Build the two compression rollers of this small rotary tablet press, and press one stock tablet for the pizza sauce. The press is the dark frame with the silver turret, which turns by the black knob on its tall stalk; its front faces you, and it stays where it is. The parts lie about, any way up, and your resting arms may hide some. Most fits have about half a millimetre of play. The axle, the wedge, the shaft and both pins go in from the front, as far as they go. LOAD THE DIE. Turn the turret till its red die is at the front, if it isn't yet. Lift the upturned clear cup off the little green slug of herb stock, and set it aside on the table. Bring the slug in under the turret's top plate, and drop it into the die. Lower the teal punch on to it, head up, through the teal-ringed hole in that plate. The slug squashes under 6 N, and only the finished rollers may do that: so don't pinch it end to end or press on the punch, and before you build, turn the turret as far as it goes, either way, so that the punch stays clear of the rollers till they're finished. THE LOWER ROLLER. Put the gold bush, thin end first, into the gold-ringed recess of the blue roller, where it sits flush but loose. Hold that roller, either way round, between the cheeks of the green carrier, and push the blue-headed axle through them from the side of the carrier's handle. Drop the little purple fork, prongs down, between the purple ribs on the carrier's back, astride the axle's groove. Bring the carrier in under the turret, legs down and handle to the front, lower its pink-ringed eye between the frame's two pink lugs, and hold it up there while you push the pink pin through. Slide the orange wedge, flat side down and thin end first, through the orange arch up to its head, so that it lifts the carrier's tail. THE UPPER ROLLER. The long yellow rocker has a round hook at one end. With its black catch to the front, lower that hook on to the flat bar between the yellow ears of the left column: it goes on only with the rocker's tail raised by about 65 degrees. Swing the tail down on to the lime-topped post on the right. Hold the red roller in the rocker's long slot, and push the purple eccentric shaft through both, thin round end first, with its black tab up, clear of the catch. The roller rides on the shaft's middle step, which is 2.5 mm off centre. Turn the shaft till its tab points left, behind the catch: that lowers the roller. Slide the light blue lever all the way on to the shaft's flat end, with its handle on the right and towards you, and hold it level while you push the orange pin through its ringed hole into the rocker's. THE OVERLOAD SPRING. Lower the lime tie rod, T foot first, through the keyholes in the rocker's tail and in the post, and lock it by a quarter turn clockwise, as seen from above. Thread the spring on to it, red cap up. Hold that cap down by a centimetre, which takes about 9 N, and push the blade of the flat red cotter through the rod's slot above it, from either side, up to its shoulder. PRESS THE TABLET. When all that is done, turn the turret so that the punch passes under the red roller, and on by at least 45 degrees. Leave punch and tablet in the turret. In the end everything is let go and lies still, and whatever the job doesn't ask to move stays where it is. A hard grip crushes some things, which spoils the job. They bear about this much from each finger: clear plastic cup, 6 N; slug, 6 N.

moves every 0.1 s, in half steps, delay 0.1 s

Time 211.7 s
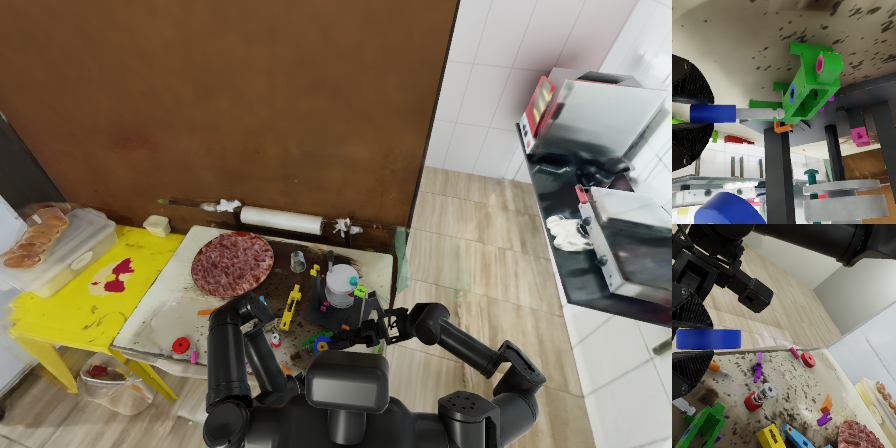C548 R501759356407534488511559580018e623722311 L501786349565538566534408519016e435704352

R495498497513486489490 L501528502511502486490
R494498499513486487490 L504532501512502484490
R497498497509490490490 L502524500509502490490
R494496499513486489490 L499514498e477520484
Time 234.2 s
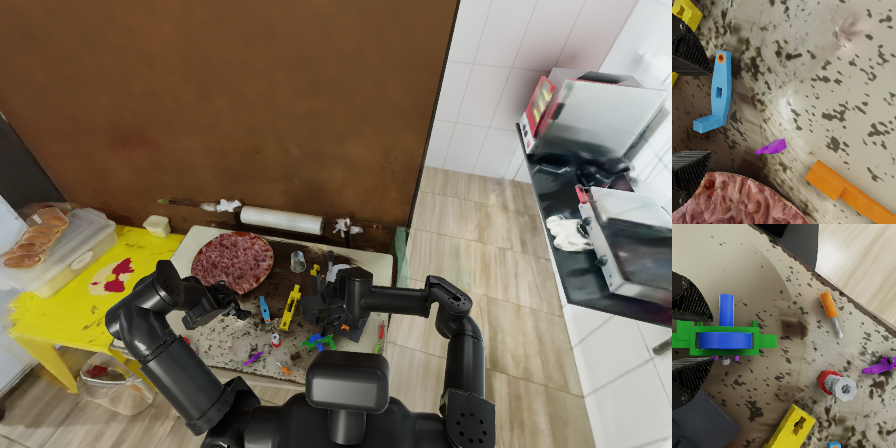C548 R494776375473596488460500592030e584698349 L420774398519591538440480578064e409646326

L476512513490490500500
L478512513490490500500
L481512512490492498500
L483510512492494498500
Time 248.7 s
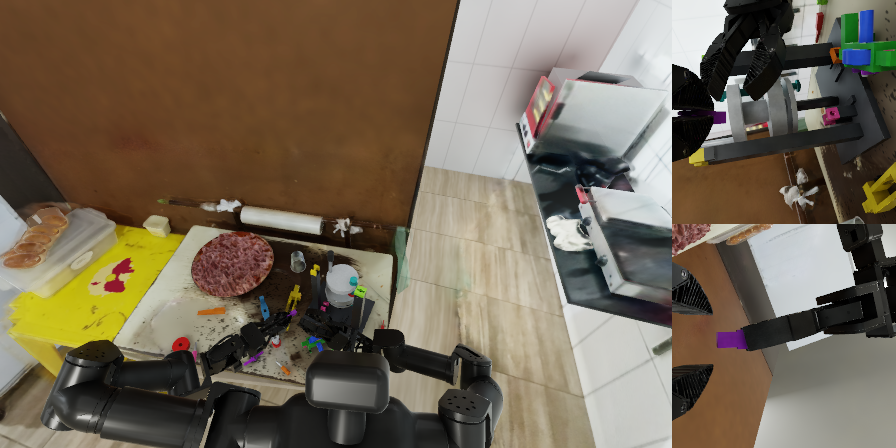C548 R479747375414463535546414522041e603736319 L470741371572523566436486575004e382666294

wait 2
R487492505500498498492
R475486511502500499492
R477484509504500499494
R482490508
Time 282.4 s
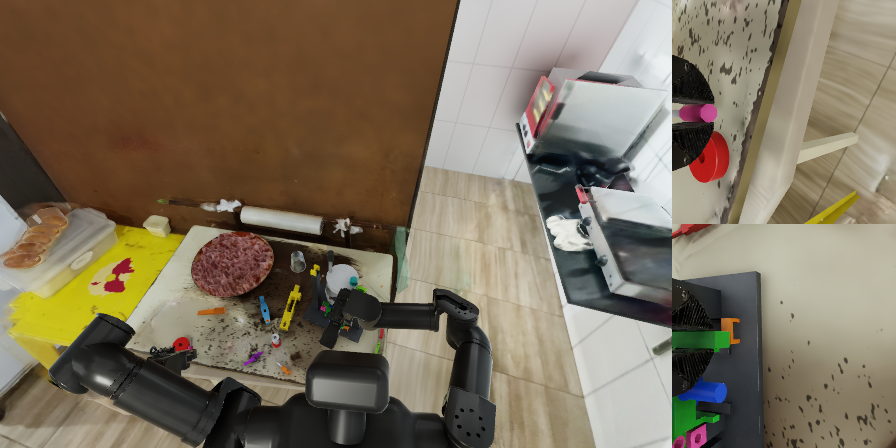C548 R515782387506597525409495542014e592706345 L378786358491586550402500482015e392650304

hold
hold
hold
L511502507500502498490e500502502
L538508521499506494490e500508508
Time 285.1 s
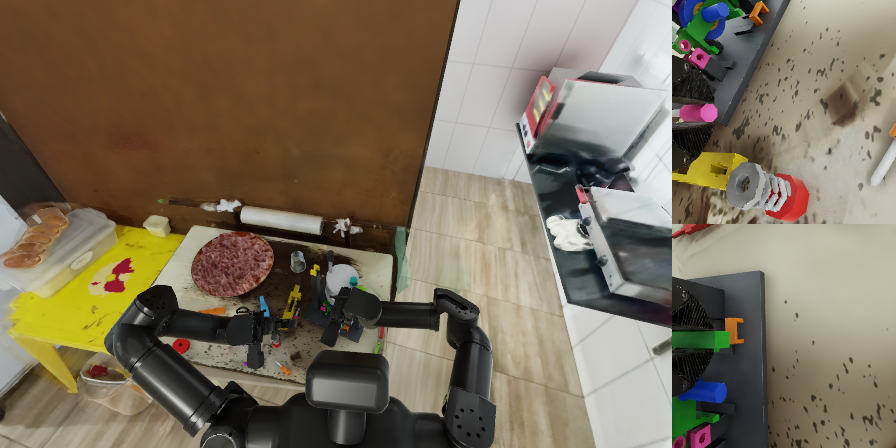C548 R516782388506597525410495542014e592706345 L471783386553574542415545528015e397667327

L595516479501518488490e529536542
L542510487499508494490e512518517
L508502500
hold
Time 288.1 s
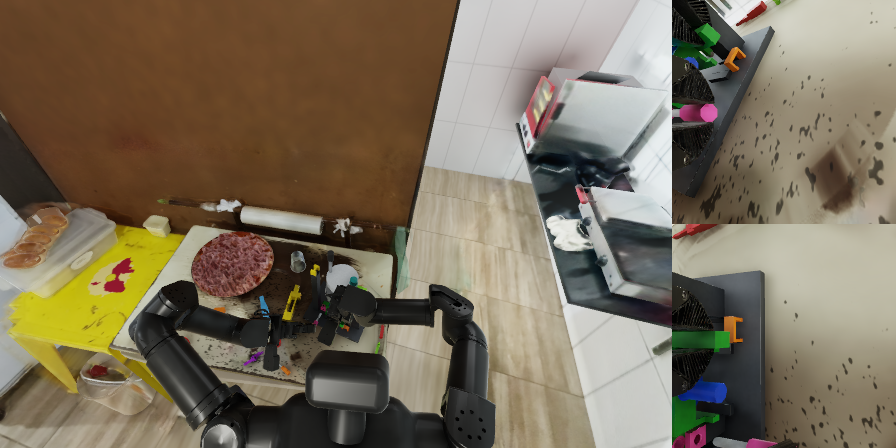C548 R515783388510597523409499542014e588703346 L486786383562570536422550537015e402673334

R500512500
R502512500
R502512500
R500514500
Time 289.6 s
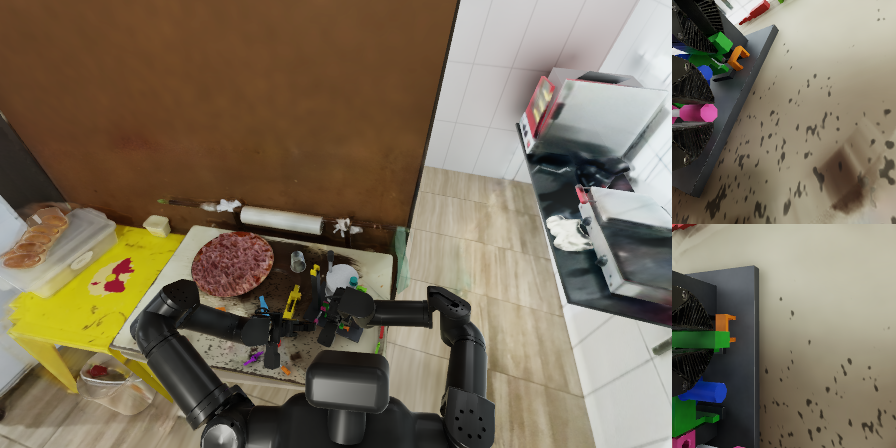C548 R515786388510597523409499542014e588705346 L487786384562569537422550537015e403673335

L503502503
L503502503
L503500503
L503502503500500500490
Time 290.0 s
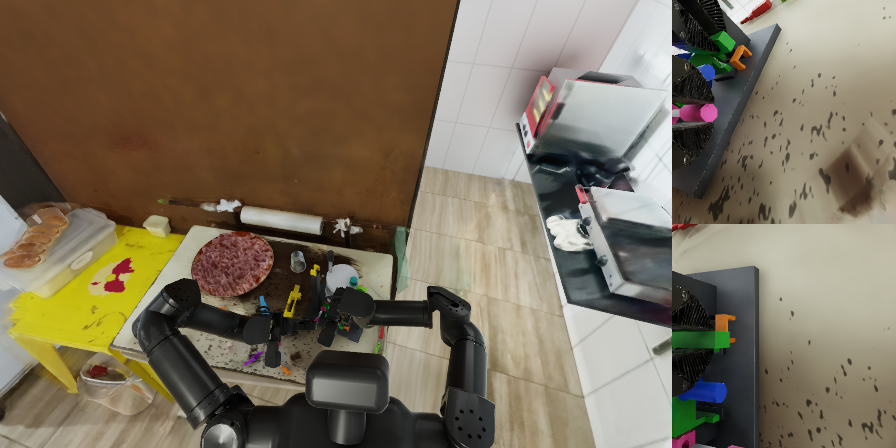C548 R515786388510597523409499542014e587705346 L487786385562569537422550537015e404673336

L503502503
L503502503
L503500505
hold
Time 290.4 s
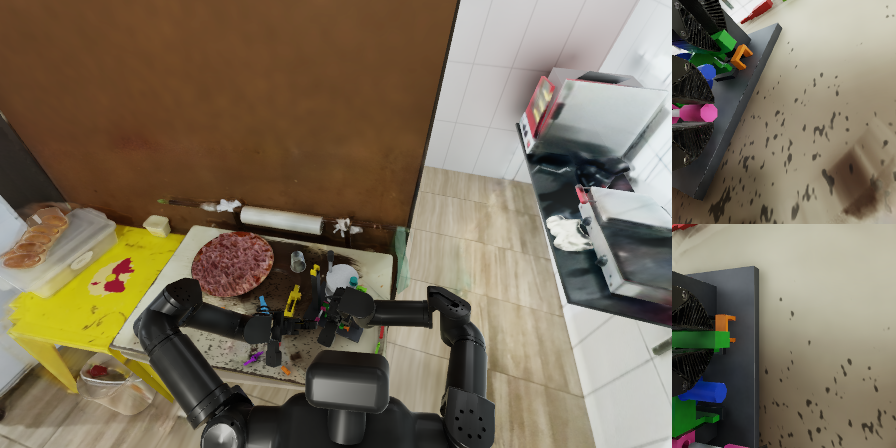C548 R515786388510597523409499542014e587705346 L488786386562569537422550537015e404673336

hold
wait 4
L500500502
L501500504
L503500505
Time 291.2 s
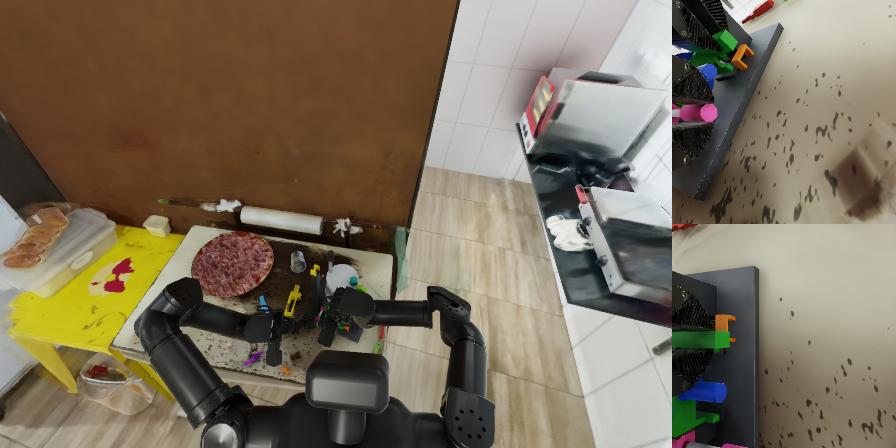C548 R515786388510597523409499542014e587705346 L488786387562569537422550537015e404673337

L503500505
L503500507
L503500507
L503500507
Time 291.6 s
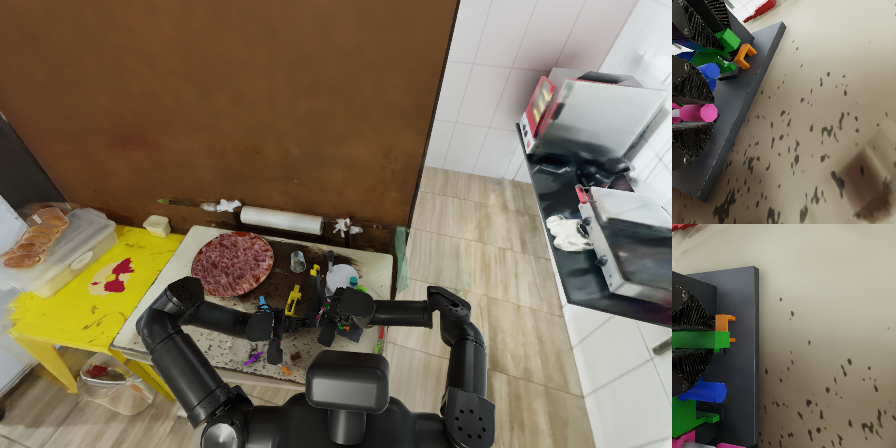C548 R515786388510597523409499542014e587705346 L489786388562569537422550537015e405673337

L503500507
L503500507
L503500505
hold
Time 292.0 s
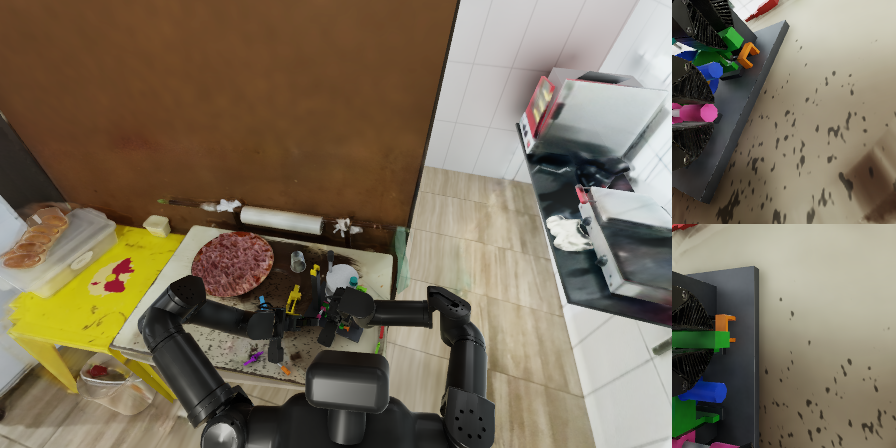C548 R515786388510597523409499542014e587705346 L489786389562569537422550537015e406673338

L501500502
L501500504
L501500506
L501500506
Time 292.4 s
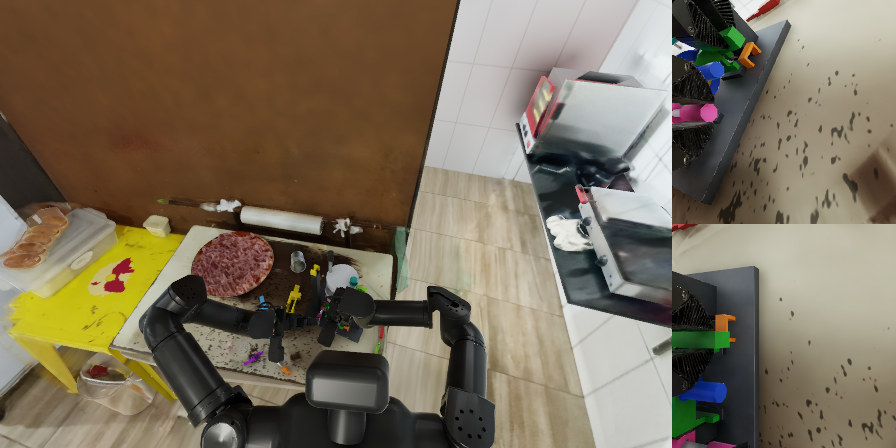C548 R515786388510597523409499542014e587705346 L489786390562569537422550537015e406673338

L503500507
L503498507
L501498504
hold
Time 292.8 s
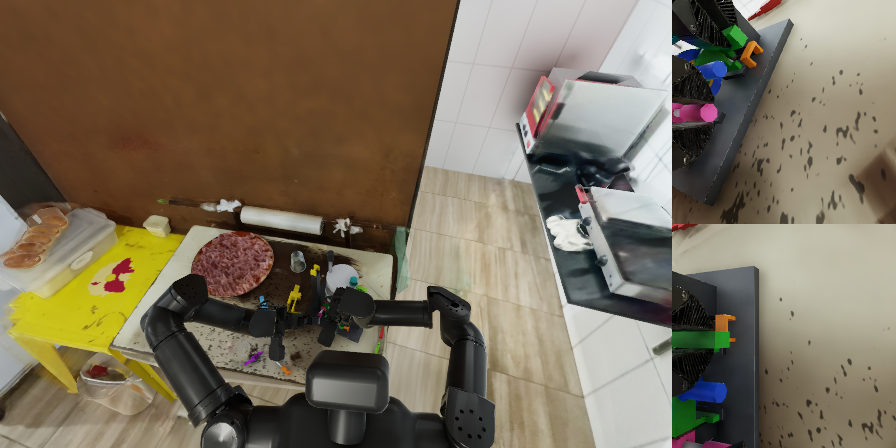C548 R515786388510597523409499542014e587705346 L490786391562569537422550537015e407673339

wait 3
L503500507
L504498511
L505498513
L504498511
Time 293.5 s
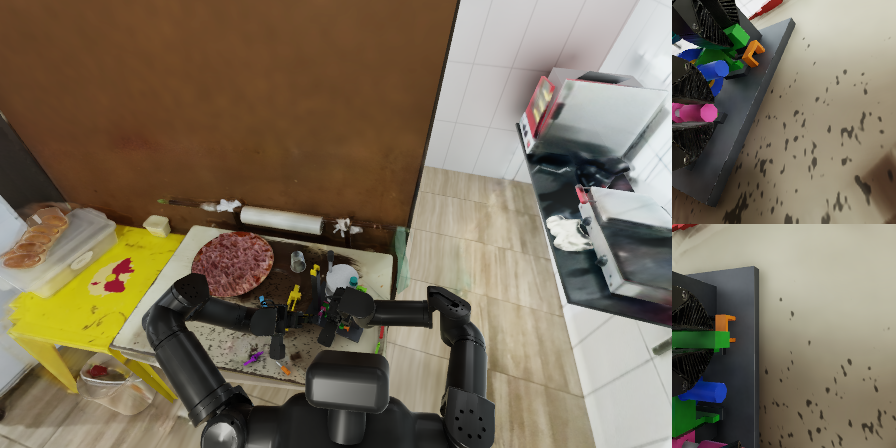C548 R515786388510597523409499542014e587705346 L490786392562570536422550537015e408673339

L504498511
L504498511
L504498511
L502498511
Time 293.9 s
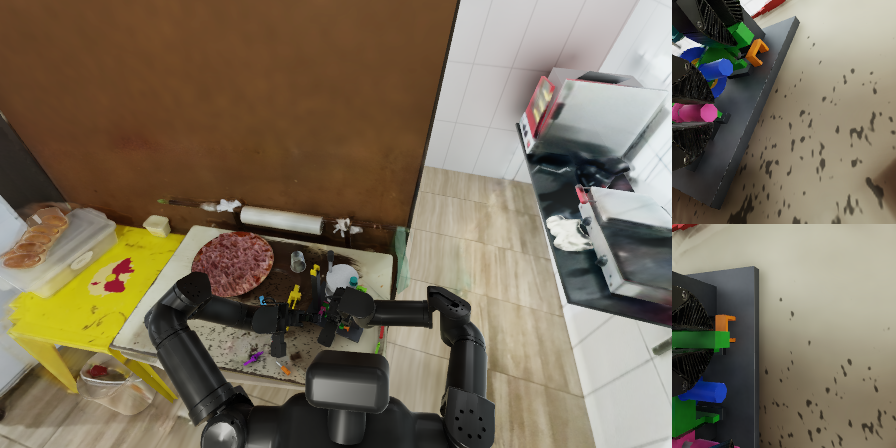C548 R515786388510597523409499542014e587705346 L491786393562570536422550537015e409673340

L502498509
L502498509
L502498509
L502496509
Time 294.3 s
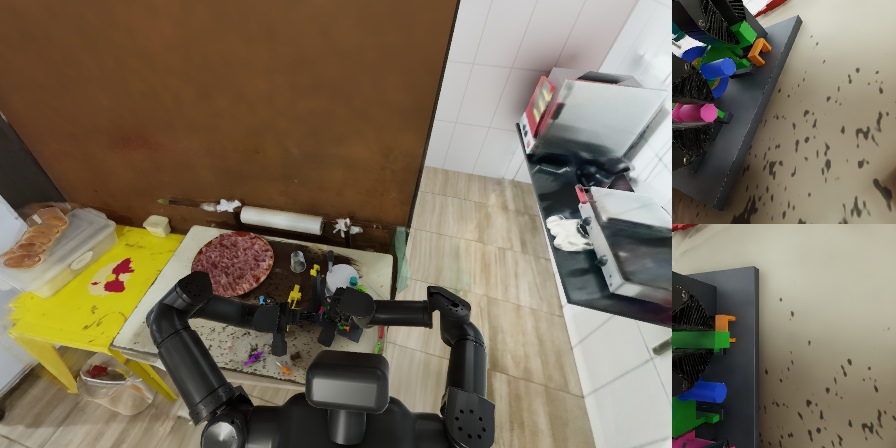C548 R515786388510597523409499542014e587705346 L491786394562570536422550537015e409673341

L502496509
L502496511
L502496511
L502496511
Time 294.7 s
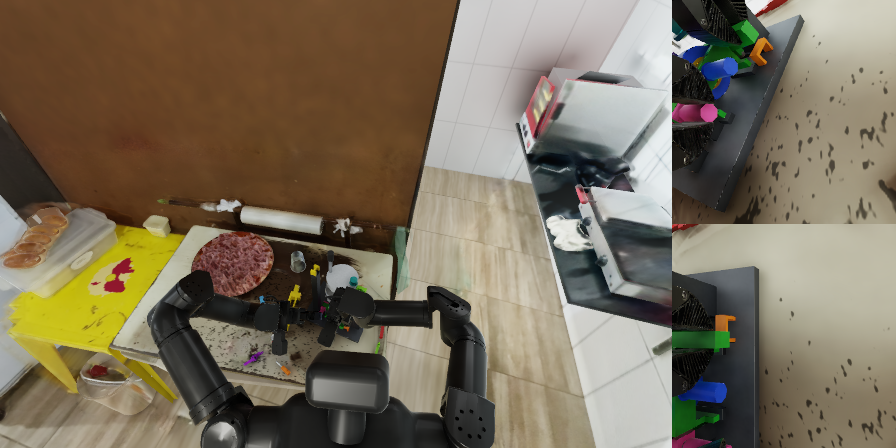C548 R515786388510597523409499542014e587705346 L492786395562570536422550537015e410673341

L501496513
L501496513
L501496513
L502496511
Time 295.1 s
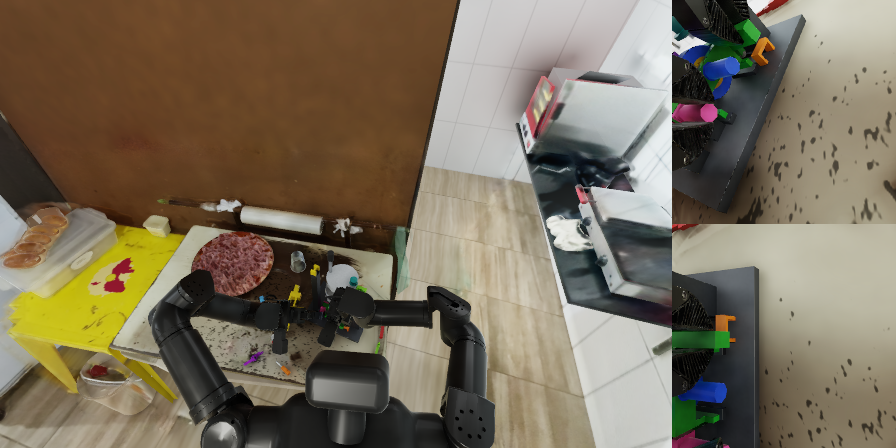C548 R515786388510597523409499542014e588705346 L492786395562570536422551537015e410673341

L502496511
L502494511
L502494511
L502494511
L502494511
L502494511
L502494511
L502494511
L502494511
L500494510
L502494511
L502494511
R500504500501500502490 L501496506
R500506500503500505490 L500500502
R500504500503500505514 L500498502504498499514
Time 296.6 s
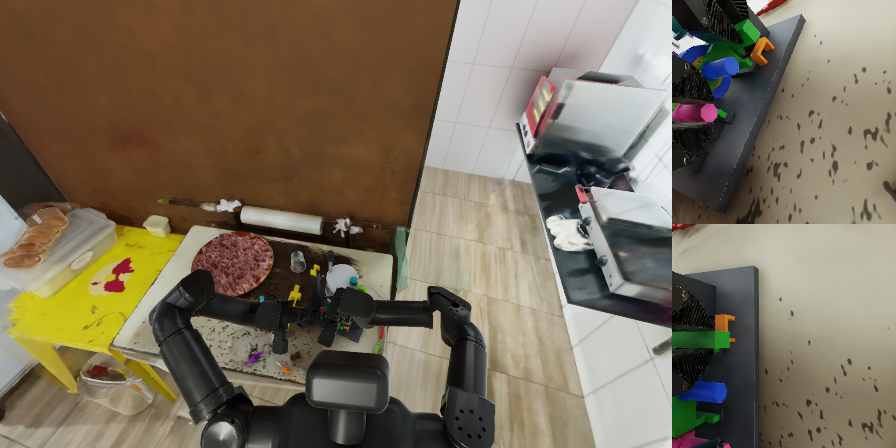C548 R515786388509597523409498542014e588705346 L492786395562570536422550537015e410673341

R500502498501500502512 L500498502502498500512
R499502498500500500510 L500498502500498500510
R497504493
R497504493
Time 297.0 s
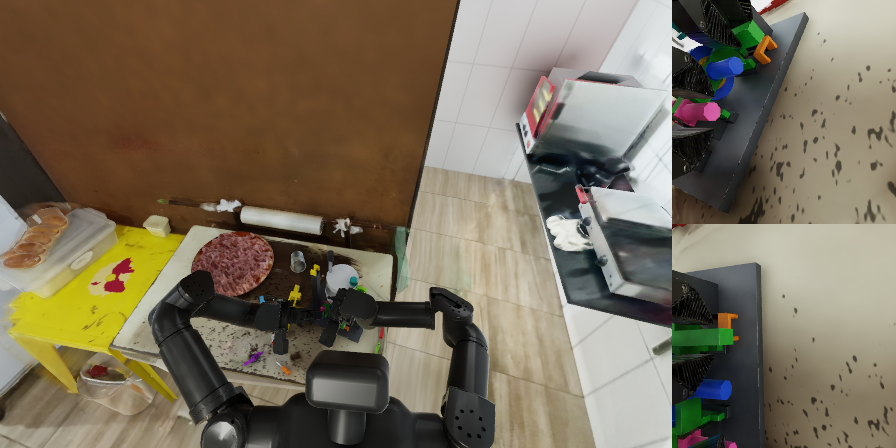C548 R515786389508597525410496543024e589705346 L492786396562569537421550536026e410674341

R499502494
R499502494
R498492491 L493492496
R498480491 L485484493
R497472495 L480480489
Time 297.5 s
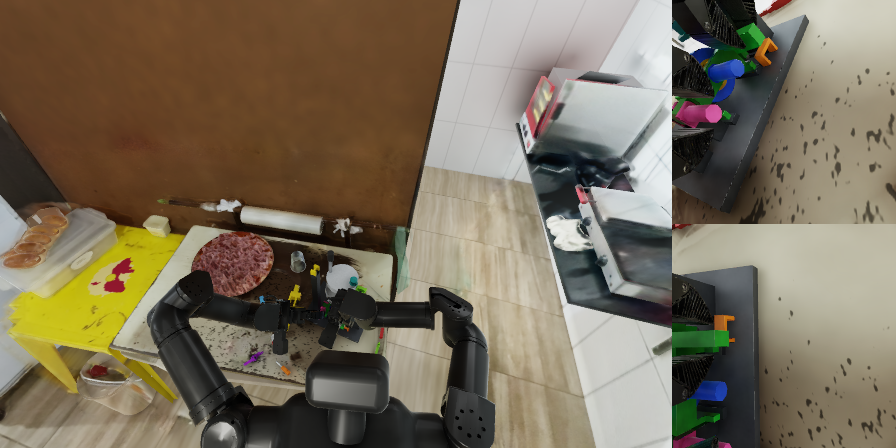C548 R515786388508597524409497542025e589705346 L491785395562569537422550536026e409673340

R500480500 L487488493
R500480500 L487490495500500500538
R501476496 L481486492500498502538
R499468498 L476482490500496502528
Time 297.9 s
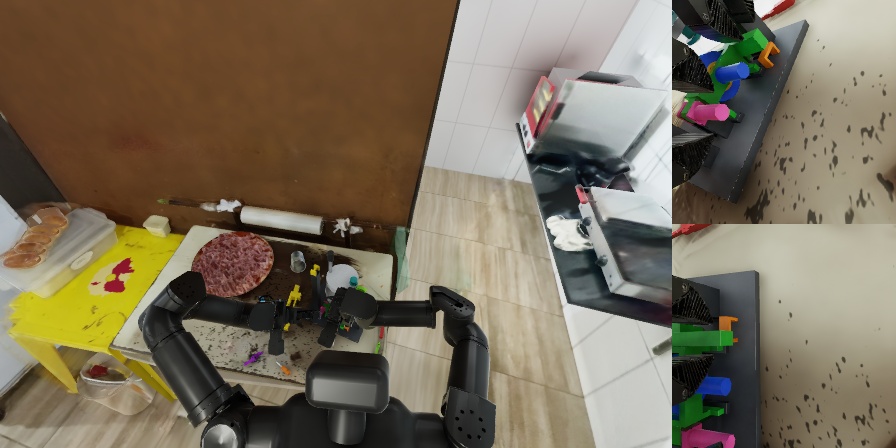C548 R514782387508597524409497542025e589703346 L488782394561569538421550536044e406671337

R499468496 L478482491500496500511
R499470498 L479484491
R500484500 L485492494498496501500
R501494502 L488498499
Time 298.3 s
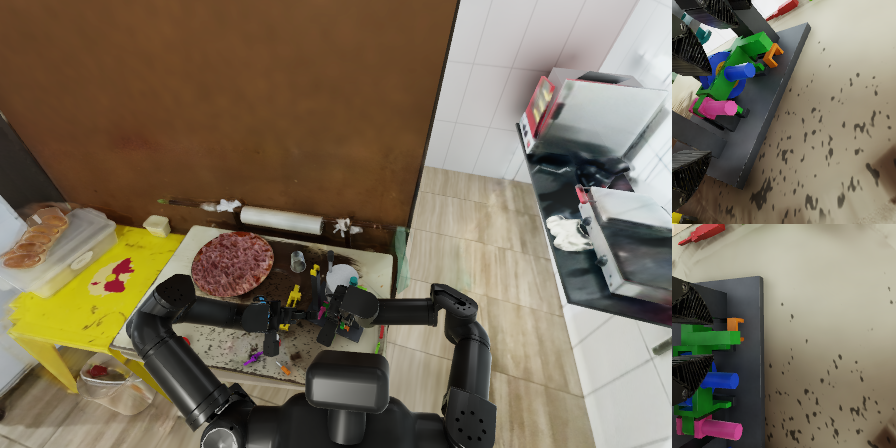C548 R514776385508597524409497542025e590701346 L484778392560570539420550534064e403668334

Re501482504 L492500500500496502500
Re499480504 L492500500500494502500
R503496505 L494500501
L494500501498496500500
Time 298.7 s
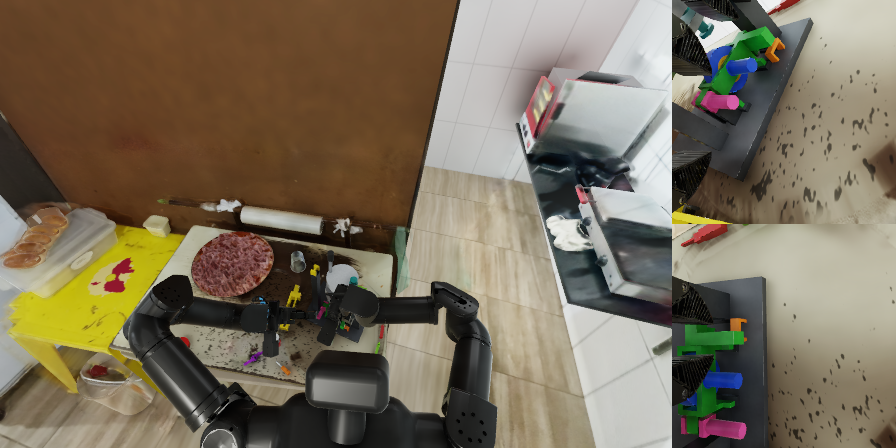C548 R514776386508597524410497543025e590699347 L483778392558571540418549531064e402668332

L493500503
L494500501500496500500
L492502500
L494502501498496501500
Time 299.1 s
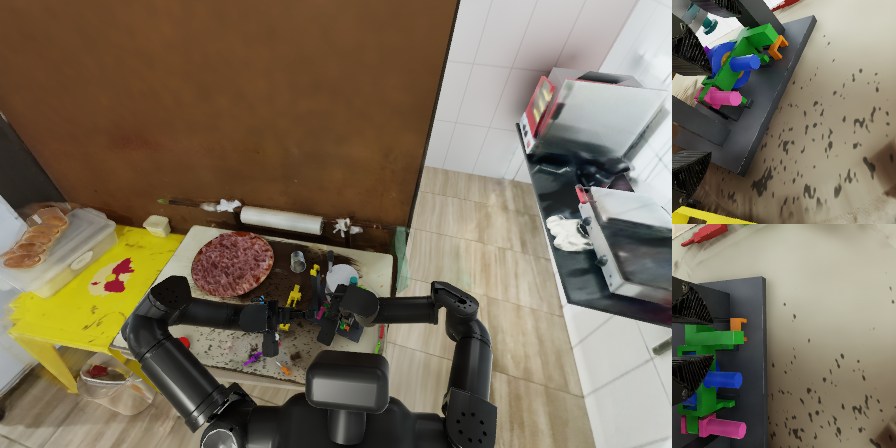C548 R514776386508597524410497542025e590699347 L481778393557571541418549529064e401668332

L493500503
L494498501500496502500
Re500488502 L494500501
Re499486504 L494500501500496500500
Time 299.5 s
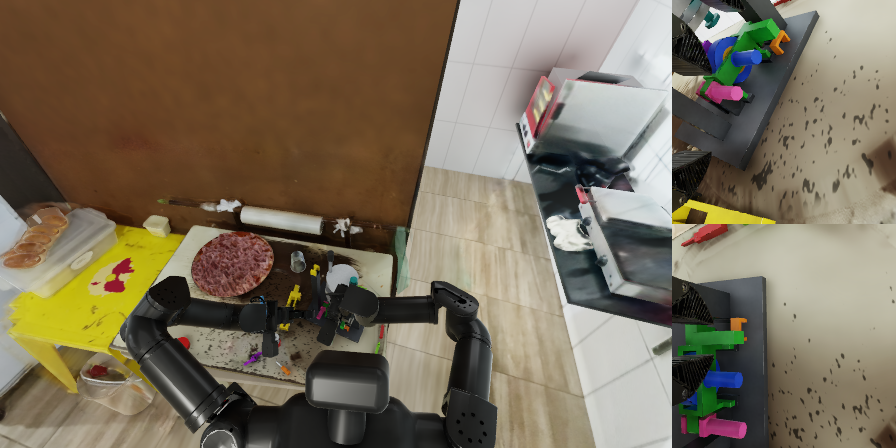C548 R514776386508597524410497543025e590699347 L480778393555572542417548526064e401667331

L494500501
hold
hold
hold
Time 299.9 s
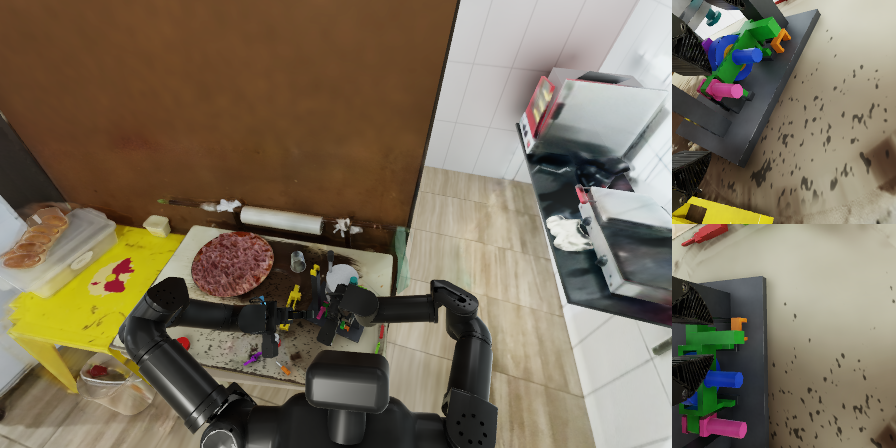C548 R514776386508597524410497543025e590697347 L479778393554572543416549525064e400668331

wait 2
L493502513500494502500e501500502
L471504545503482505500e505504505
L441504587506466510500e507508512
L407508616505448515500e512512517
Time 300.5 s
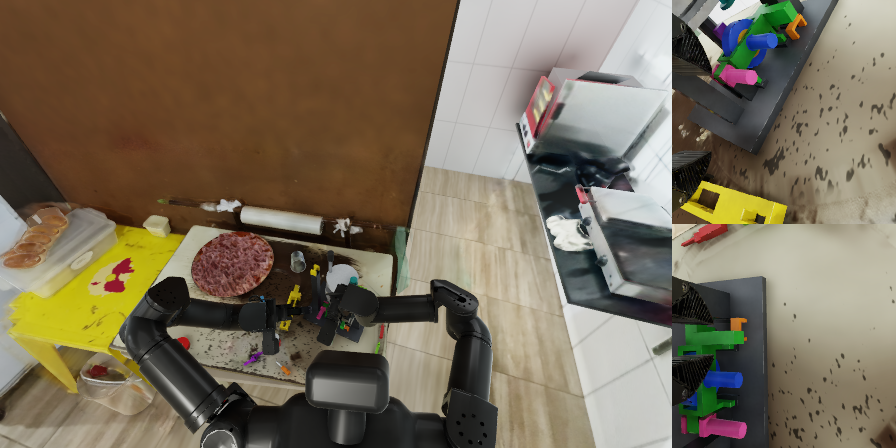C548 R514776386508597524410497543025e590697347 L475779399548573549413546517064e401668332

L376504629504434519500e516514520
L348502623501424521500e517518522
L326502604499416520500e519520523
L315504570494408517500e521524525
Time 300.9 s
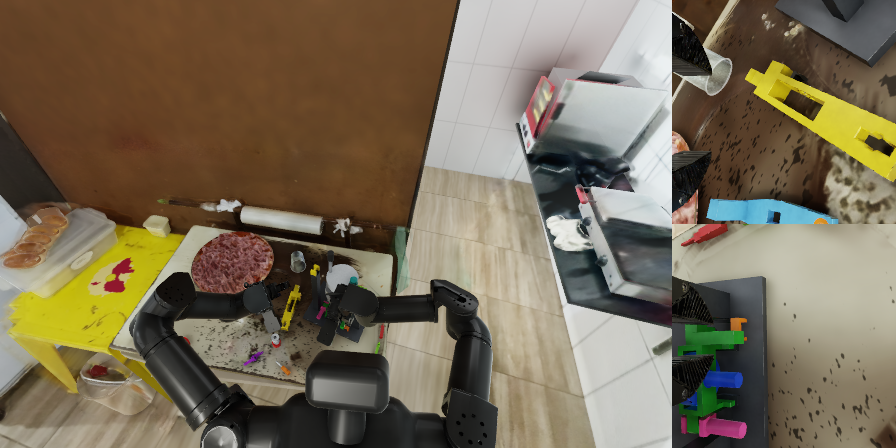C548 R514776386508597524410497543025e590697347 L446779424507576564410533470064e404671335

L320508526487404513500e521526523
L337510485481404510500e521526523
L366514449478410505500e522526521
L402518426477416501500e518526519
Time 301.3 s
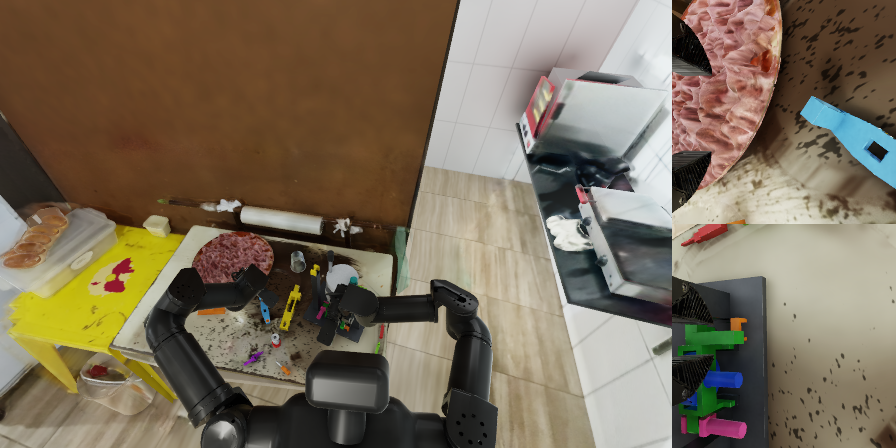C548 R514776386508597524410497543025e590697347 L409781425459581541450518415064e408675340

L437520418478426497500e517524516
L469518423479440493500e515520514
L488512438483454494500e512516509
L496506464490474498500e509510506
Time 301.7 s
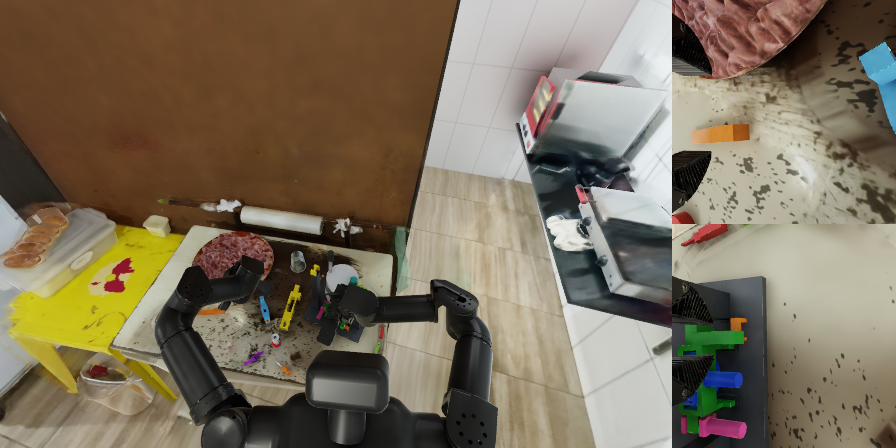C548 R514776386508597524410497543025e590697347 L396784409449586503498503400064e411679342

L503506486496492499500e503506503
L502504499
hold
hold
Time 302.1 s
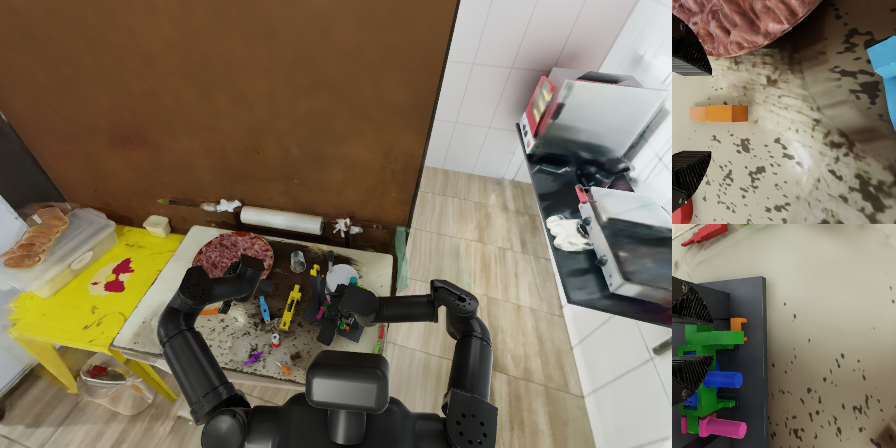C548 R514776386508597524410497543025e590697347 L396785406450587497506500400064e411681343

hold
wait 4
L498504500500500500480
L496508499500500500480
L496510499500500500485
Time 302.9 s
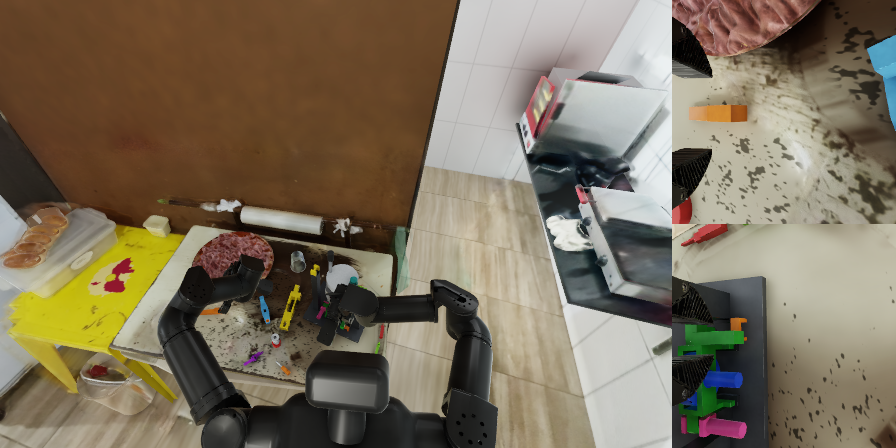C548 R514776386508597524410497543025e590697347 L396785405450587497506500400054e411681343

L496510499500500500494
L498508500
L498508500
L498506501
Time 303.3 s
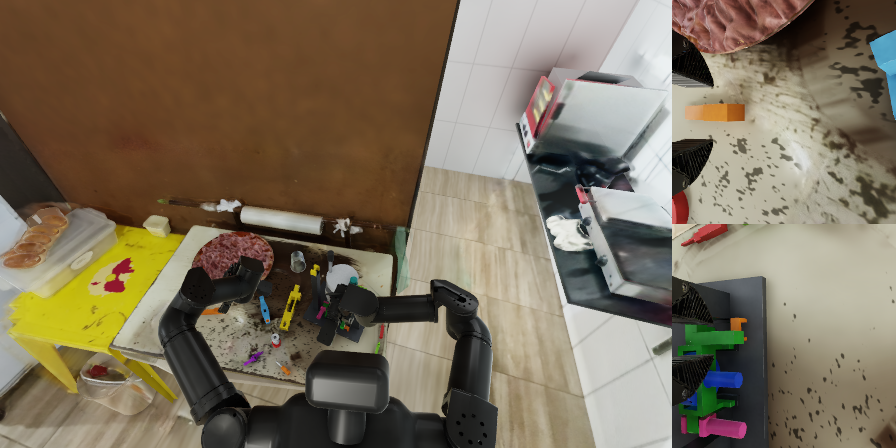C548 R514776386508597524410497543025e590697347 L395787405450587497506500400044e411682343

L498506500
L500506500
L500506500
L498506500
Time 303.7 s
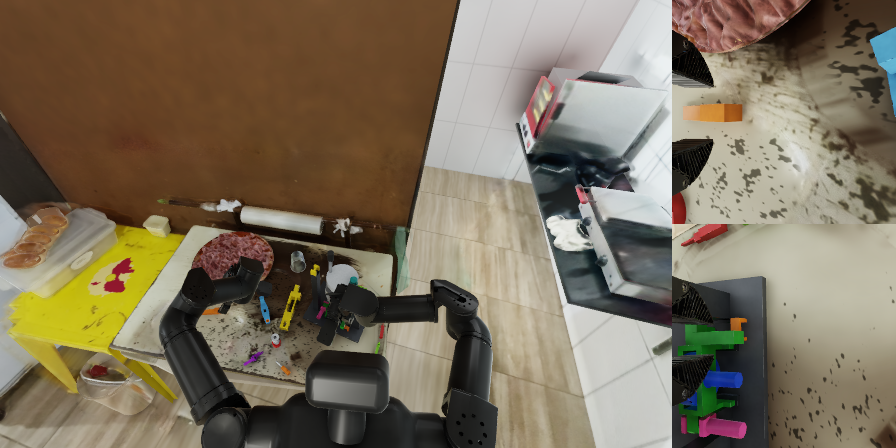C548 R514776386508597524410497543025e590697347 L395788405450586497506500400044e412683343

L498506500
L498506500
L498506500
L498508500
